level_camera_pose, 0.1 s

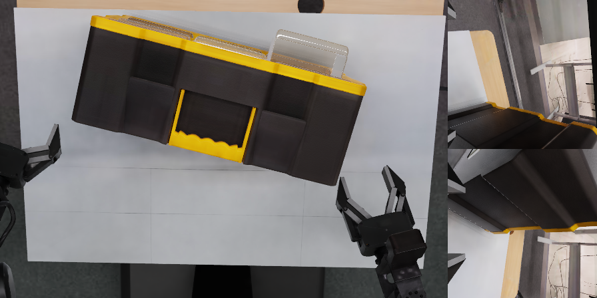R 224 977 -263, -23 59 78, 97 7 23, 66. L -317 966 -148, 25 58 78, 95 0 -31, 107. Camera 1173, 0 98 -21, 100 0 0
R556744184477559578597507523066 L421741213525558578595500469107

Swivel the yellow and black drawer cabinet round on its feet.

R562751190463559572592512538025
